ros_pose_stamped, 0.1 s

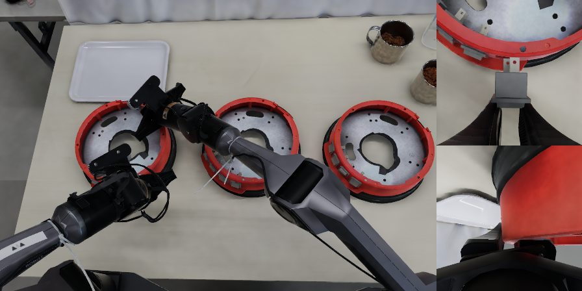R 421 257 67, 45 68 -58, -83 55 0, 13. L 196 225 108, 26 17 -95, 53 -85 -1, 16. Camera 0 1 853, 38 8 -92, 6 -100 -7
right_pose: {position: {x: 0.4210, y: 0.2570, z: 0.0667}, orientation: {x: -0.419, y: 0.784, z: 0.218, w: 0.404}}
right_gripper: {position: 0.0127}
left_pose: {position: {x: 0.1963, y: 0.2253, z: 0.1082}, orientation: {x: -0.950, y: -0.270, z: -0.151, w: 0.047}}
left_gripper: {position: 0.0161}

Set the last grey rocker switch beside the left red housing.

right_pose: {position: {x: 0.4115, y: 0.2563, z: 0.0491}, orientation: {x: -0.431, y: 0.788, z: 0.211, w: 0.384}}
right_gripper: {position: 0.0000}
left_pose: {position: {x: 0.1891, y: 0.2219, z: 0.0851}, orientation: {x: -0.945, y: -0.295, z: -0.133, w: 0.050}}
left_gripper: {position: 0.0088}
